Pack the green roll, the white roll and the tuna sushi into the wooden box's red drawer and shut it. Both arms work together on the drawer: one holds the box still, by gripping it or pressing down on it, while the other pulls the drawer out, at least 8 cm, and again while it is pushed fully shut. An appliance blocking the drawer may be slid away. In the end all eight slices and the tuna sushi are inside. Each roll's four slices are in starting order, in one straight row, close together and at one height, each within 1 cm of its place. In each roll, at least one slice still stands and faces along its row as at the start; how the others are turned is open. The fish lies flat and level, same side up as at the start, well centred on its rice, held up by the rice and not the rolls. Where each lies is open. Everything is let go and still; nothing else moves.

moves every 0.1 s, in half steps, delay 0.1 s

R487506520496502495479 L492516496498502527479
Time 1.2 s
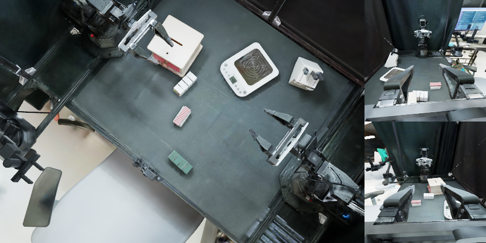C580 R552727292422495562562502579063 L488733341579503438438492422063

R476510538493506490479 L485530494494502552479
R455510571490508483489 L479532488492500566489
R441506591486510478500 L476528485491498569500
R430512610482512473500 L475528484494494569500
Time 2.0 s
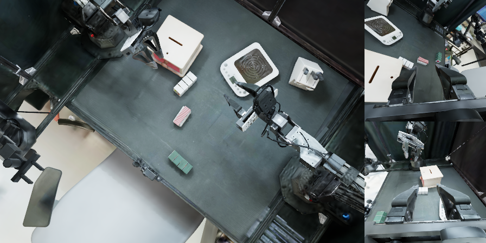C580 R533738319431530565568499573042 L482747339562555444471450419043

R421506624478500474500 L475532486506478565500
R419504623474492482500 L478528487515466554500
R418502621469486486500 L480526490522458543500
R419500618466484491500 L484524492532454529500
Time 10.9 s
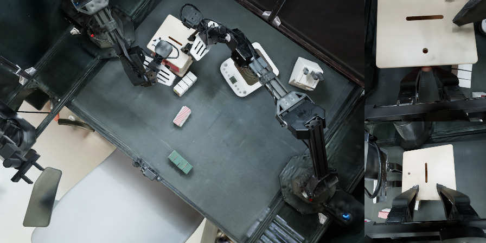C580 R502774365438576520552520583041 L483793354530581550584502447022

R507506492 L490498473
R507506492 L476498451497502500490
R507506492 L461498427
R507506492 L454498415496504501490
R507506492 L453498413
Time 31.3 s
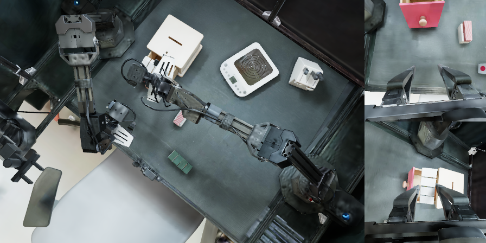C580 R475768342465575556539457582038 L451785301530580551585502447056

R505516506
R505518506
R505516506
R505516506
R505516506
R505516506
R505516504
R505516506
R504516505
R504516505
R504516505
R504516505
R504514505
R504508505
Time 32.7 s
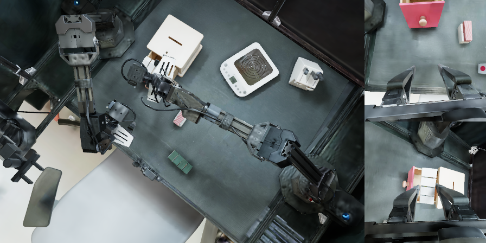C580 R475769342466576556539457582038 L451785301530580551585502447056

R502504503
hold
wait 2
R504510499
R507518500
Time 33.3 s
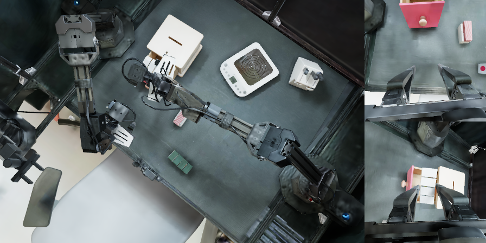C580 R476770343466576556539457582038 L451785301530580551585502447056

R511522502499502498490
R511522502
R511528504
R510536510
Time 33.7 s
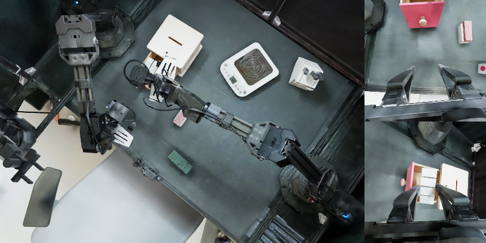C580 R477775343467576556538457582038 L451785301530580551585502447056

R508538514495506494490
R509544518490510487490
R506538518489510486490
R502522516492508489490
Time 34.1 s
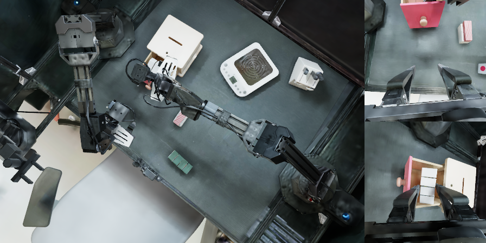C580 R479782345473580554539458582038 L451785301530580551585502447056

R500510510494506492490
R496506505495504494490
R497504502496502495490
R496504501496502495490
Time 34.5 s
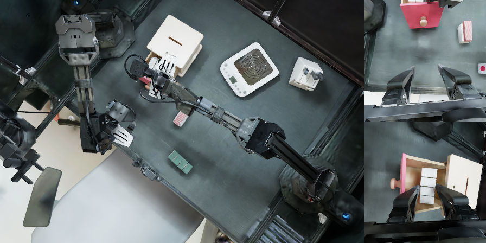C580 R480785347480583552540458582038 L451785301530580551585502447056

R497504500
hold
R495500496
R495500496
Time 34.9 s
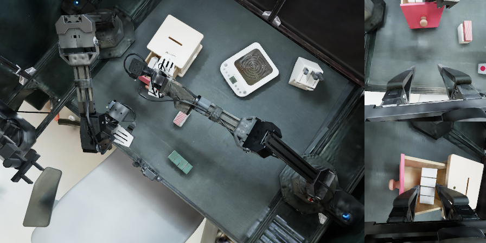C580 R480786348482584551540458582038 L451785301530580551585502447056

R496498495
R496498495
R496500495
R496500495
R496500495
R496500495
R496500495
R496500495
R496500495
R498498497
R499498498
R499498498500500500514
R499498498500500500505
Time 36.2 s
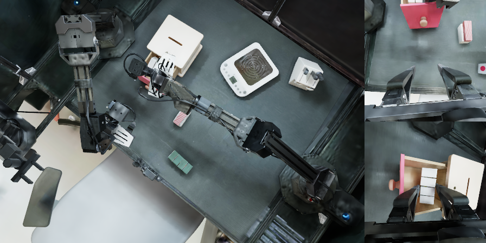C580 R480786348482584551540459582039 L451785301530580551585502447056

hold
hold
hold
hold
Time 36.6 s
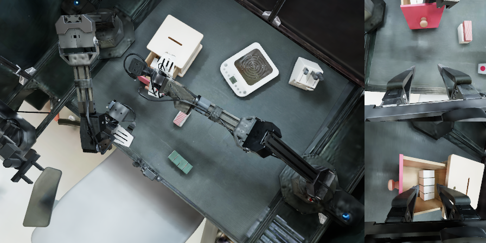C580 R480786348482584551540459582042 L451785301530580551585502447056

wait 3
R494478492
R487456482500498503500
R478426467506492515500
R471404454512486526500
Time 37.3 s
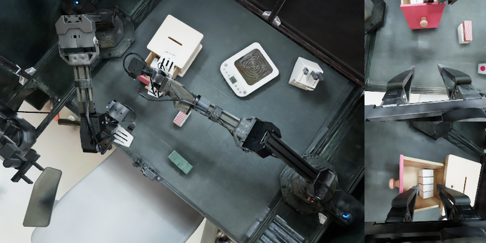C580 R480784347482585550539459582042 L451785301530580551585502447056

R488406417507494530500
R513430388499504526500
R536464358490510520500
R548482344488510517500
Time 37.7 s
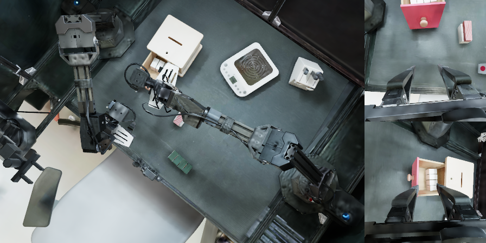C580 R479773333471581551545464582042 L451785301530580551585502447056

R556490338486510515500
R559494339485510514500
R560498340485508514500
R563500341484508512500
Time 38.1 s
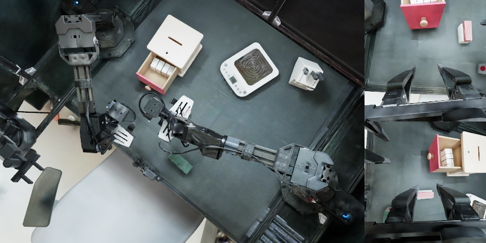C580 R488772305467582546554477581042 L451785301530580551585502447056

R563502341486506511500
R562506339484502509500
R561512345485500506500
R558514354485500506500
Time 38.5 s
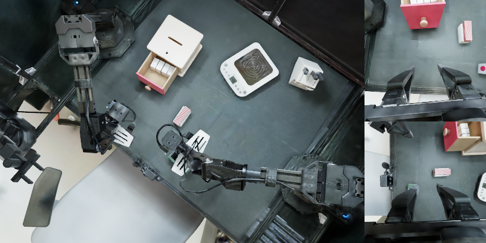C580 R498771276463584539559489580042 L451785301530580551585502447056

R543530388486506505500
R529544418487510502500
R514552459490510500500
R505550486494510499500
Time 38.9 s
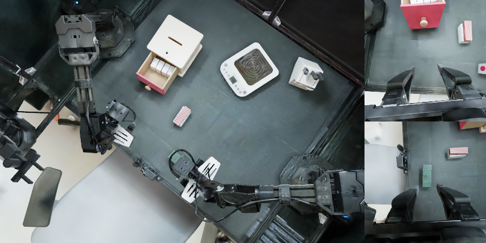C580 R504775257460586533563500578042 L451785301530580551585502447056

R503548500498508497500
R504542502499506496500
R504536502499504496500
R505532504
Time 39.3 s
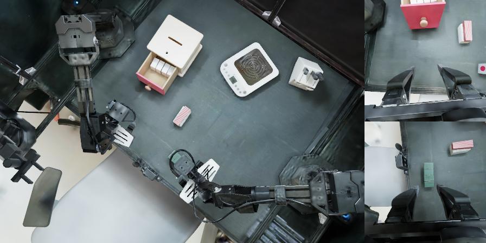C580 R503779256460586532567503574042 L451785301530580551585502447056

R505526504
R508522504
R508520504
R508520504
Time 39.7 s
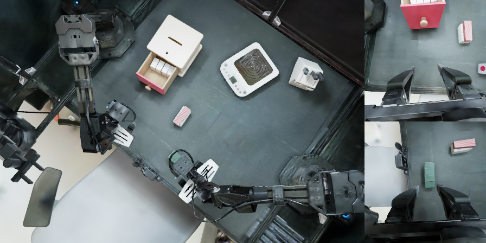C580 R502780256461586532567503574042 L451785301530580551585502447056

R508520504
R508520504
R508520504
R508518504
R508518504
R508514504
R505510504
R505508504
